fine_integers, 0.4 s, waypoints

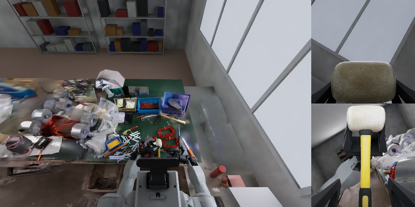R 373 -96 257, 16 94 29, 87 0 -49, 63. L 424 -16 340, 28 -85 44, -86 -2 50, 66. Camera -41 15 1332, 67 0 -74, 0 -100 1
37305,-9594,25736,-12212,-5643,-10285,6310,42413,-1555,34044,11216,-3858,11438,6633

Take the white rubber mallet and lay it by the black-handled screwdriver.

37555,-8830,26124,-12258,-5670,-10168,5651,42273,-1445,34302,11065,-3841,11427,2520
